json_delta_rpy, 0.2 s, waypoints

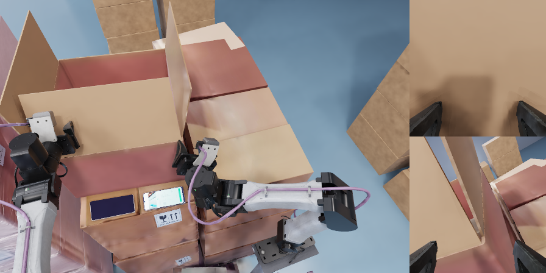R 305 -73 340, 99 -7 -8, -10 -88 -47, 65. L 451 278 398, 96 -14 -23, -14 -99 1, 63. Camera -132 30 1024, 54 -19 -82, -32 -95 0

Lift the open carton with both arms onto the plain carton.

{"right": {"position": {"x": 0.0, "y": -0.3, "z": -0.3}, "rotation": {"roll": -0.1, "pitch": 0.0, "yaw": -0.1}, "grip": 0.72}, "left": {"position": {"x": -1.2, "y": -1.8, "z": 6.0}, "rotation": {"roll": 0.3, "pitch": 0.5, "yaw": 0.7}, "grip": 0.70}}
